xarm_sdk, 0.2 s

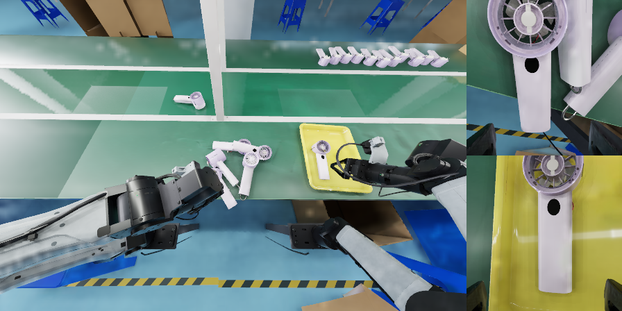R 225 -398 111, 52 14 -84, -3 -98 -19, 76. L 139 72 106, 31 -33 -89, 45 -77 45, 63. Camera 52 12 550, 44 -1 -90, 0 -100 2
right.set_servo_cartesian([225.1, -397.5, 111.0, -167.4, -30.5, -8.2])
right.set_gripper_position(662)
left.set_servo_cartesian([139.2, 72.4, 105.6, 153.4, -5.2, 32.9])
left.set_gripper_position(544)

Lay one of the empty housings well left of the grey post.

right.set_servo_cartesian([226.1, -393.6, 114.0, -166.5, -31.3, -8.2])
right.set_gripper_position(663)
left.set_servo_cartesian([137.1, 79.2, 99.5, 154.8, -5.9, 33.2])
left.set_gripper_position(538)
